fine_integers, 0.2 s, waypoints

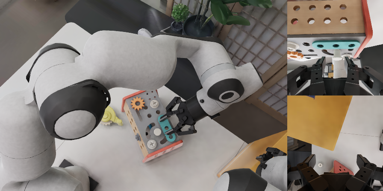R 329 -231 354, 8 0 -100, -100 -2 -8, 85. L 359 32 204, -63 43 -65, -58 -82 2, 40. Camera 160 0 1019, 28 18 -94, 54 -84 0
32877,-23099,35358,-21982,21618,-911,8496,35882,3242,20370,-25243,8122,11745,3960

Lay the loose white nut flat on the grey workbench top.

32877,-23099,35358,-21982,21618,-911,8496,41209,1554,19508,-26518,9409,8643,4469
